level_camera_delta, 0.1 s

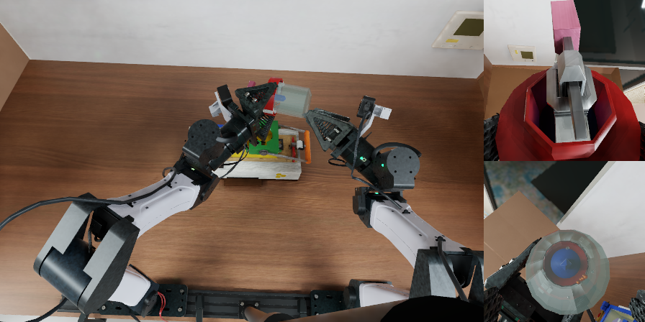R 164 526 373, -74 -21 64, 33 72 61, 85. L 73 527 412, 72 -17 67, -18 -98 -5, 80. Camera 836, 2 89 45, 100 -2 0

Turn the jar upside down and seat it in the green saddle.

R494499505499500502501 L500500500500500500489
